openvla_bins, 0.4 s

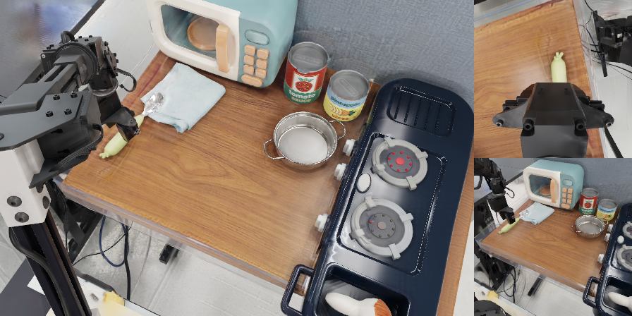R -181 -49 686, 1 52 85, -76 -55 35, 33. Camera 615, 0 -51 -86

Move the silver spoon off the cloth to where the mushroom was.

126 128 132 126 124 122 169
